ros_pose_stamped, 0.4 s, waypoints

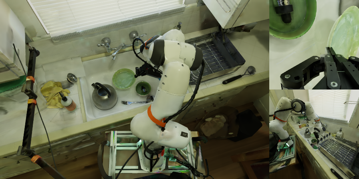R 520 96 -70, -13 61 -78, -11 77 63, 3. Camera -174 107 1075, 45 0 -89, 0 -100 0
pose: {position: {x: 0.5197, y: 0.0962, z: -0.0697}, orientation: {x: 0.076, y: -0.940, z: -0.331, w: 0.044}}
gripper: {position: 0.0025}

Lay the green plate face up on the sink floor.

pose: {position: {x: 0.5359, y: 0.1074, z: -0.1165}, orientation: {x: 0.084, y: -0.933, z: -0.347, w: 0.045}}
gripper: {position: 0.0003}
